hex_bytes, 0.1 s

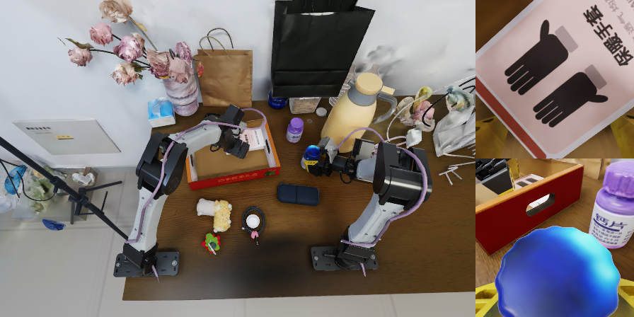R 248 865 491, -79 36 50, 54 3 84, 58. L -42 898 553, 14 95 28, 89 0 -45, 83. Camera 919, -2 87 49, 100 2 0

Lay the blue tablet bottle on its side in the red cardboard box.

80080080080080080071E8008008008008008001D0
